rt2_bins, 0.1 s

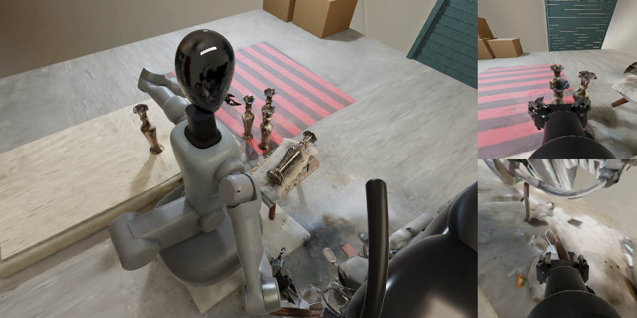R 113 -537 102, 24 -70 -67, -76 -57 33, 57. L 513 585 392, 84 -6 -53, -8 -100 -1, 96. Camera -247 -588 1479, 35 53 -78, 84 -55 0

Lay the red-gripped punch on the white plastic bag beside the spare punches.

0 128 128 128 128 128 128 103 128 128 132 128 127 128 0
